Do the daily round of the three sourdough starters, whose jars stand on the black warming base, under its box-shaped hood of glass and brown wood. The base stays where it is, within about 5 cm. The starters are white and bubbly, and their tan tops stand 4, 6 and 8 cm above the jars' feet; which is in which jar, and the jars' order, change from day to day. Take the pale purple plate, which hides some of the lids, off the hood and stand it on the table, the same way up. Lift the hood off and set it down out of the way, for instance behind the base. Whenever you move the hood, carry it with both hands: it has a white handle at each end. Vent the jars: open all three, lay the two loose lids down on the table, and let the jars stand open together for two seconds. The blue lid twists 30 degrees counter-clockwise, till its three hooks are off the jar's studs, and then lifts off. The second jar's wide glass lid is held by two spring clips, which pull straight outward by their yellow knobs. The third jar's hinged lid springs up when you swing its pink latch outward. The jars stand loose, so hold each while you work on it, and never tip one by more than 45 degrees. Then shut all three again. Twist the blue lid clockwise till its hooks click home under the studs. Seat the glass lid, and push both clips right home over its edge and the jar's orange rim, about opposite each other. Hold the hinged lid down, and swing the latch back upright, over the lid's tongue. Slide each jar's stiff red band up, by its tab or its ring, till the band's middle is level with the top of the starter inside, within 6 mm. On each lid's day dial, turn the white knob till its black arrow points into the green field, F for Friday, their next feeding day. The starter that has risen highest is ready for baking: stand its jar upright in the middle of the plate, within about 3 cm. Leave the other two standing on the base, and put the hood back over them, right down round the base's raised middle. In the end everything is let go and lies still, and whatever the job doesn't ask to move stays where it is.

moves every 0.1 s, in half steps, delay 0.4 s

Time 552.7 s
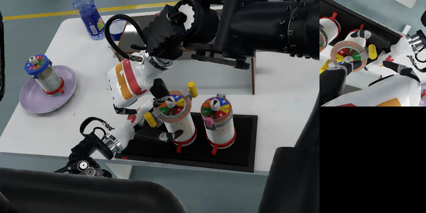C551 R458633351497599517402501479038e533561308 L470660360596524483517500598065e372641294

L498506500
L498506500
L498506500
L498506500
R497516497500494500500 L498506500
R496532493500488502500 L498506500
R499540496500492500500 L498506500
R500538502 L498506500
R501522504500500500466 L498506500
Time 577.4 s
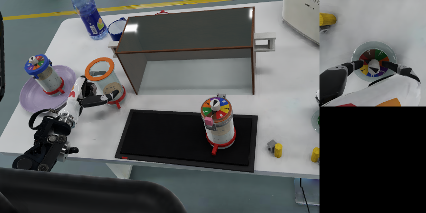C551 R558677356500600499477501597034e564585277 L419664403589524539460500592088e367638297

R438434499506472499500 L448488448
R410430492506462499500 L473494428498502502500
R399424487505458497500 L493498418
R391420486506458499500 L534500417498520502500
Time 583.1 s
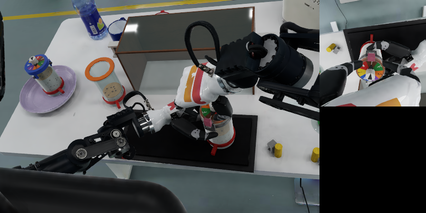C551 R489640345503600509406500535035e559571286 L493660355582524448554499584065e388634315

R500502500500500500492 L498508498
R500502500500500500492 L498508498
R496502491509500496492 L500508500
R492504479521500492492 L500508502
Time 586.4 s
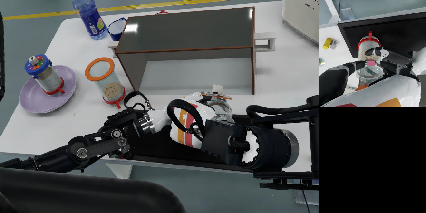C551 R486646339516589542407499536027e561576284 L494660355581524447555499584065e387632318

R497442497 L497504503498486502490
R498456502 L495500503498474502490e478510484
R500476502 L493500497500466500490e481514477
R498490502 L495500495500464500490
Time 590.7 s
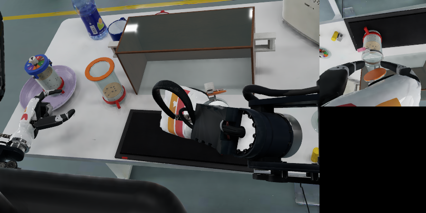C551 R485631335516589542407500536027e562569280 L385658388584525549450500586088e347628280

L414494567502490500500e512502559
L451492570502500498500
L480484570502508500500
L497480562502512500500
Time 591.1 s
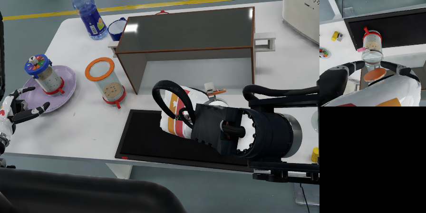C551 R485631335516589542407500536027e562569280 L361659400576525559439500579088e347627287

L501480551504510499500
L500484531504506499500
L503490514
L505498503
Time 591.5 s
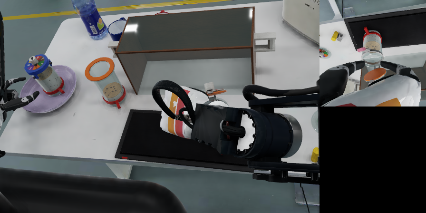C551 R485631335516589542407500536027e562569280 L355659412579525556442501581088e350626299

hold
hold
hold
hold
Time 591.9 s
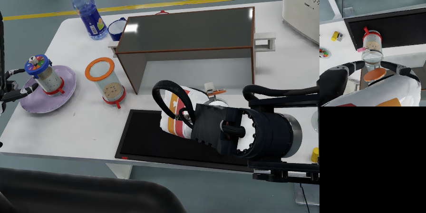C551 R485631335516589542407500536027e562569280 L354657416580524555444500583088e352624305

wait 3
L512508510
L524518517
L534524526
L537524529
L532518526
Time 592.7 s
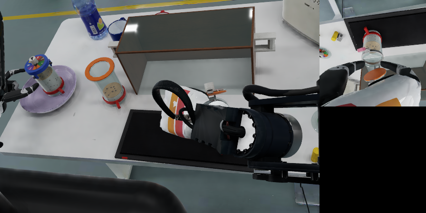C551 R485631335516589542407500536027e562569280 L356658416580525554444500583089e353625307

L525514521
L513508514500498500460
L506500507500498500460
L500500500500500500460
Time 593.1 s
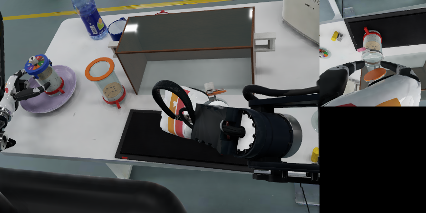C551 R485631335516589542407500536027e562569280 L362663421580525554444500583089e359625313

L500500500500500500460
L498500500500500500460
L498500500500500500460
hold
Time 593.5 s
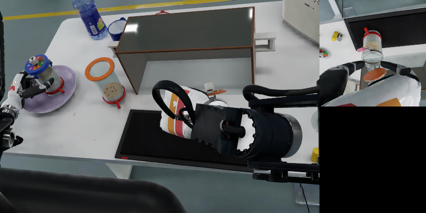C551 R485631335516589542407500536027e562569280 L364664422580525554444500583065e362625316

hold
hold
hold
L500476500
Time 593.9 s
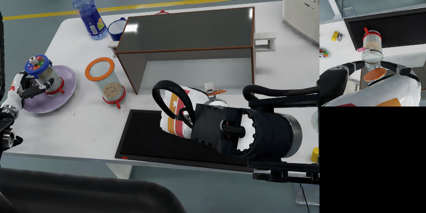C551 R485631335516589542407500536027e562569280 L364664422580524554444500583065e362625315

L500452500
L497436497
L496436493
L518456470502508502490
L538478449502514502490
L558496424500520500490
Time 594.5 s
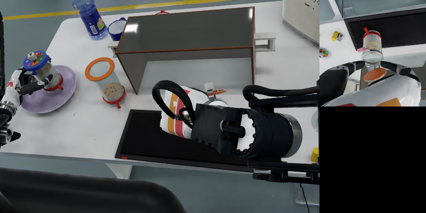C551 R485631335516589542407500536027e562569280 L365657422580525554444501583065e357625310

L569496412500522500490
L575498409500524500490
L575500409500524500490
L580500414500526502490
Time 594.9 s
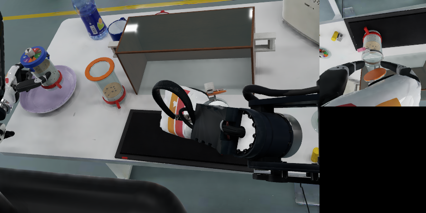C551 R485631335516589542407500536028e562569280 L373651413585525546452501588065e351626301

L585500417500526500490
L590498424502526500490e503508465
L595500429502526500490e509512474
L603502437499524496490
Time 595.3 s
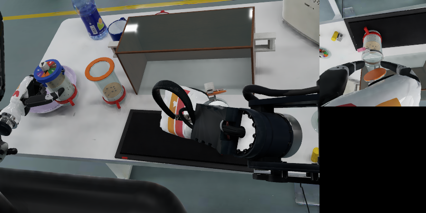C551 R485631335516589542407500536028e562569280 L390652395592525530469501595065e346626289

L604502443502524498490
L606498451503524497490
L609496456502522498490
L613494462501520496490
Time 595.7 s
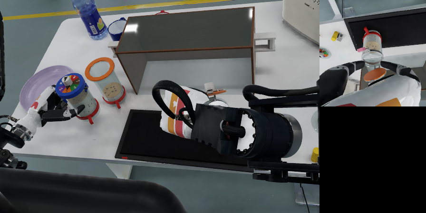C551 R485631335516589542407500536028e562569280 L410653380596526512488501599065e347628284

L615494465503520495490
R488508521491512506516 L617494473503518495490
R474516542480526512516 L618496477503516495490
R457524566474538520531 L614494480503516495490
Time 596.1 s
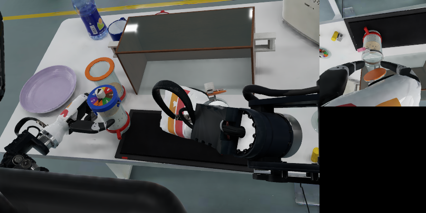C551 R485631335516589542407500536028e561569282 L433656369596526495505502600065e352632286

R446528581469546525526 L612494480501514496490
R446530581469546525532 L583502488501510496490
R447528579470544523524 L558510492503506495490
R461522557477534517521 L526518499
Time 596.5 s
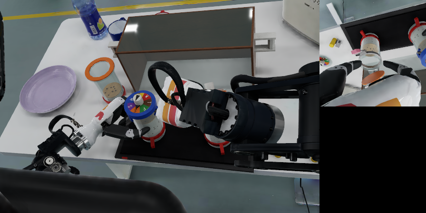C551 R481634343514595527415497553051e556573290 L456658362595526483518501598065e362637291

R472516541484524512513e461528529 L514518499
R486510521491512506507 L503510503
R495504505
hold
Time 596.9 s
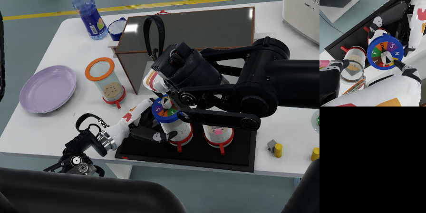C551 R471639358503600503436499577084e545580304 L468662360594525478523500597065e371640295

hold
R503518497500512500500
R505534493500524500500
R498540490498514502500
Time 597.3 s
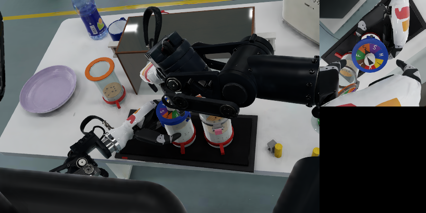C551 R469640361500600500440500580088e541583307 L469663360594524478523500597065e372641295

R499536496
R502522500500500500460
R502508500500500498460
R500502502500500500460
R500502500500500500460
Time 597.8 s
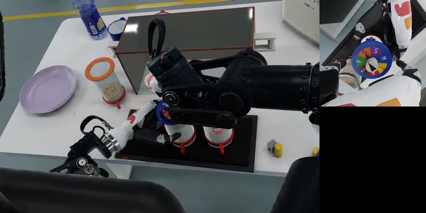C551 R469647360500600500449500586088e540584307 L469663360594524478523500597065e372641295

R502502500500502500460
R500502500500484500490
R500502500500468500490
R502502500500460500490
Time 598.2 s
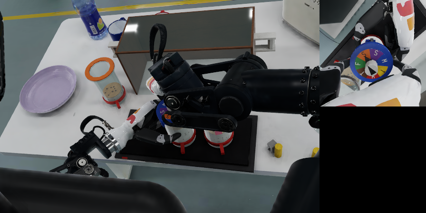C551 R469648360500600500448500586075e540585307 L469663360594524478523499597065e372641295

R502502500500456500490
R502502500500456500490
R502502500500456500490
R502502500500454498490
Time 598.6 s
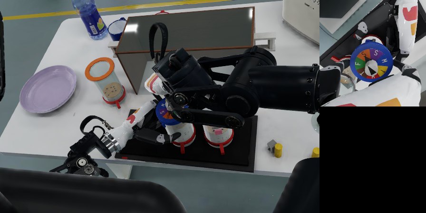C551 R469648360500600500432500574075e542583306 L469663360595525478522499597065e372641295

R500502500500454498490
R500502502500464500490
R500502502500472500490
R498502502500484500490
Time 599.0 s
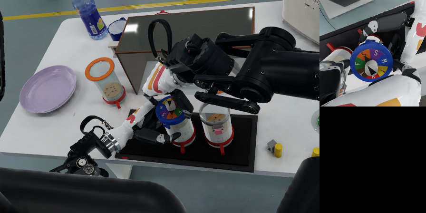C551 R469648360500600500411500546075e542580306 L469663360595525478522499597065e372641295

hold
hold
hold
hold
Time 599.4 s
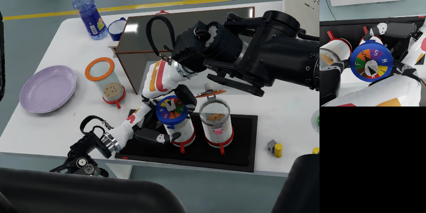C551 R469648360500600500404500527075e541578307 L469663360595525478522499597065e372641295

R500502500502490500490
R498502500502478500490
R498502502500474500490
R498502502500474500490
R499502504500478500490
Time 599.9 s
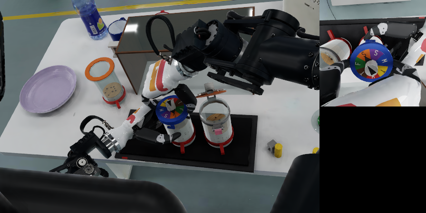C551 R469648360500600500403500523075e539578308 L469663360595525478522499597065e372641295

R499502504502480500490
R499502504502490500490e464452514
R501502504503496495490
hold
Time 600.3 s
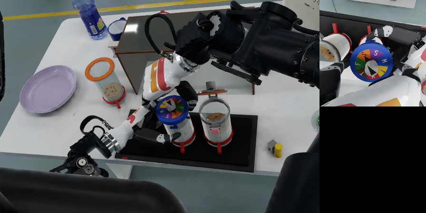C551 R469648360500600499400500505075e536577309 L469663360595525478522499597065e372641295

hold
hold
hold
hold
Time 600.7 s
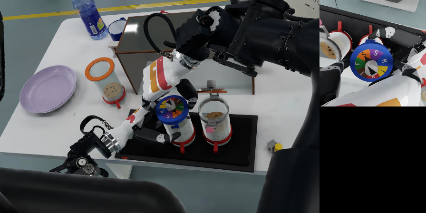C551 R469648360500600500400500500075e532572311 L469663360595525478522500597065e372641295

hold
R498496502500516500490
R500492500500532500490
R500482500502534500490
R500472498502530502490
R500462498500524502490
R502456498500518500490
R505444503502518500490
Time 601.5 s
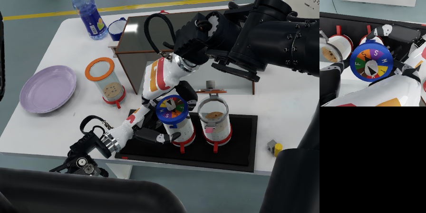C551 R469647360501600500402501518075e535570309 L469663360594525478522499597065e372641295

R509434506502520500490
R523416512502526502490
R533404513502530502490
R568422510502530500490
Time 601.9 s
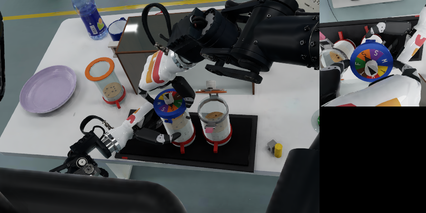C551 R470638359501600499406501534075e539564305 L469663360594525478523499597065e372641295

R595442502502530500490
R620476497502530500490
R629500491502526502490e565518431
R630526489500524502490e560530434
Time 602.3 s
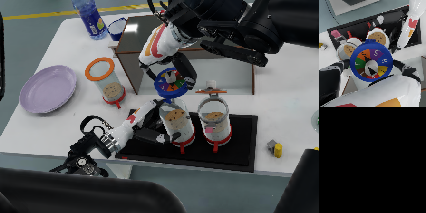C551 R478622361500600499415501552075e544557297 L469663360594525478523499597065e372641295

R628538487498522502490
R616560488498520500490
R611574491500522500490
R587600494498522500490
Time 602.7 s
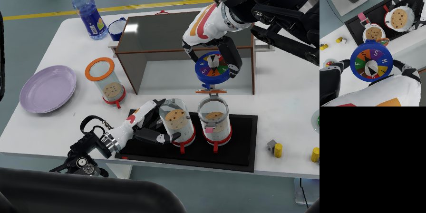C551 R503621360500600501426500567075e555557285 L469663360594525478523499597065e372641295

R569616500498522500490
R543628499498516500490
R529632502498516500490e501572526
R518620500498512500490e497572525
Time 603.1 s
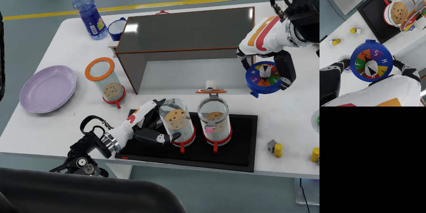C551 R525636359500600501437499578075e561564278 L469663360594525478523499597065e372641295

R512606499498510500490
R506576501498506500490
R503554497
R502536502
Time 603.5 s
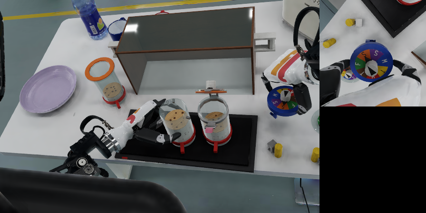C551 R532661360500600501446499584075e562575282 L469663360594525478523499597065e372641295

R500530500
R500516498
R500506498
hold
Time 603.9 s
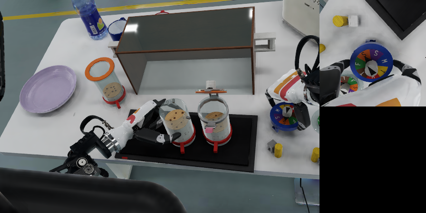C551 R534673360500600500448500586075e561582285 L469663360594525478523499597065e372641295

hold
R502502500500502500527 L500500500500500500535
R502502500500502500527 L500500500500500500535
R500502500500502500521 L500500500500500500523
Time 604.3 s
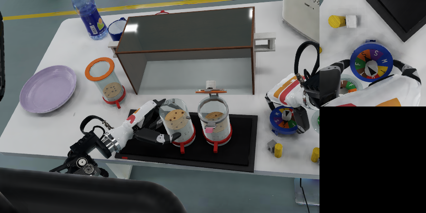C551 R533675360500600500448500586075e560584286 L469663360594525478523499597065e372641295

R500500500500500500505 L500496502500500500506
hold
L500496502
hold
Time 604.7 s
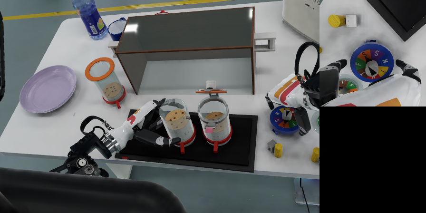C551 R534675360500600500449500586088e560584286 L469663360594525478523500597088e372641295

R500482500 L487494505
R500464500 L473492508
R501458504 L478496505
R501462504 L490502502
R500478502
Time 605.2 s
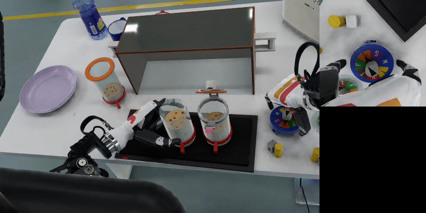C551 R533674360500600499449501586088e560583285 L468662360594524478523500597088e371640295

R501492504
hold
hold
hold
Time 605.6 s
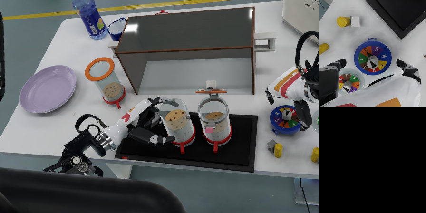C551 R534668360500600500449500586088e561580284 L466662361594525478523500597088e370640295

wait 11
R498512502500488500500 L515502493
R499526506500474500500 L528504488
R503538503500482498500 L524502489500502498460
R504540499 L510498498500502498460
R499526496500498500460 L504498499500500500460
R501512496500500500460 L502500500500500500460
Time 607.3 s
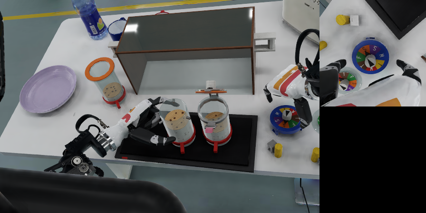C551 R533669361499600500441499580089e561581285 L468663360594525478523500597088e370640295

R502504498500500500460 L502500500500500500460e496496509
R502504498498500500460 L502500500500500500460e496496509
R502504498498500500460
R502504498
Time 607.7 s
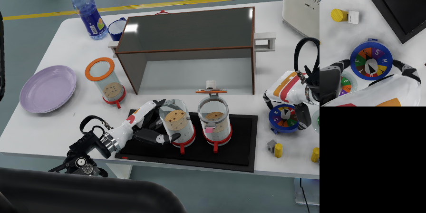C551 R533674362500600501439499579075e559584287 L468663360594525478523500597065e372640295

R501504496
R501504496
R502504498
R502504498
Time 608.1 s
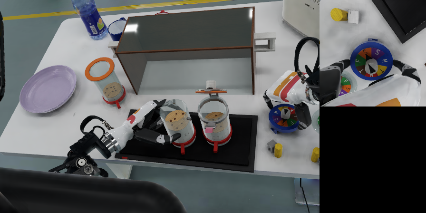C551 R533674362499600500439499579075e559585288 L469663360594524477523500597065e371640295

R501504496
R501504496
R501504496
R501504496
R501504496
R501504496
R501504496
R499476496
R497450497500498498490
R483406508502490500490
R468380511502484500490
R460366515504482501490
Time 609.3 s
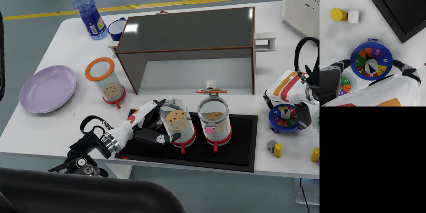C551 R533673361500600499439501579075e559582287 L469663360594524478523500597065e371640296

R458364513504482501490
R445370512504480499490
R431374511504476499490
R409392507502472502490e481472518
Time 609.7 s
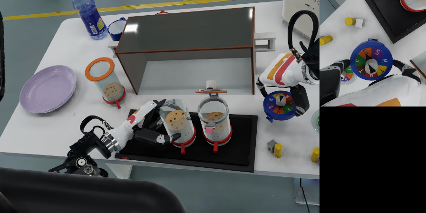C551 R528652361500600498432501573075e560573285 L469663360594524478523500597065e371640296

R395406506502470502490e474478530
R382434503502468502490
R374450502502468500490
R368476495502468500490
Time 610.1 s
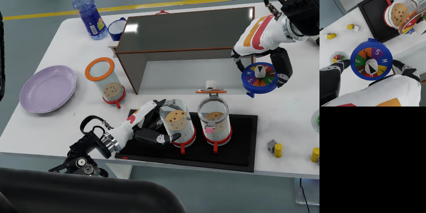C551 R514628362500600499421501561075e557564286 L469663360594524478523500597065e371640296

R366492496502466500490
R394530492500472500490
R419556493500478502490
R451578492500484500490
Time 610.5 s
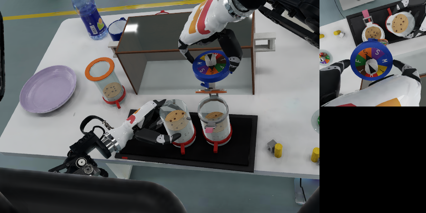C551 R489618362500600500409500542075e549561295 L469663360594524478523500597065e371640296

R467586491500488500490
R484570493498494500490
R493550495
R498524500
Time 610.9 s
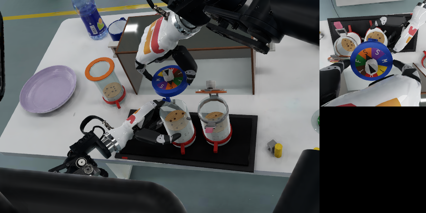C551 R471628361500600501403500526075e541564304 L469663360594524478523500597065e371640296

R500508500
hold
hold
hold
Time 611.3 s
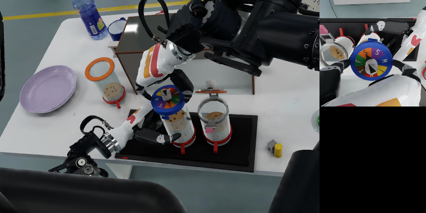C551 R469639360500600499403500524075e539570307 L469663360594524478523500597065e371640296

hold
R504504499502502500490
R508510498500504500490
R507508496
R504508499
R502510500500502500490
R502508500
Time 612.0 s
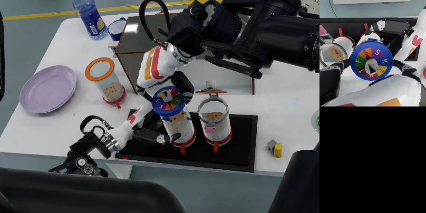C551 R470640360500600500403500525075e540571307 L469663360594524478523500597065e371640296

R500510498
R500514498
R500518498
R502518500
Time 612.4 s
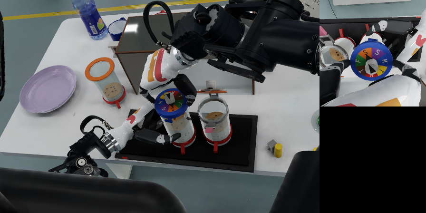C551 R470641360500600500403500526075e540572306 L469663360594524478523500597065e371640296

R500510500
R500510500
R500512502
R500508500
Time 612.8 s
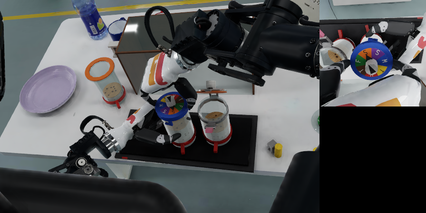C551 R470644360500600500403500526075e540573307 L469663360594524478523500597065e371640296

R500508500
R500512502
R502512502
R502504502e496492501
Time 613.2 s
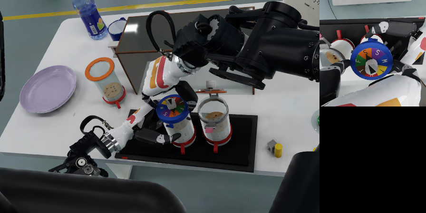C551 R470646360500600499403500526075e540574307 L469663360594524478523500597065e371640296

R502504502e496492501
R502504502
R502504502
R502504502
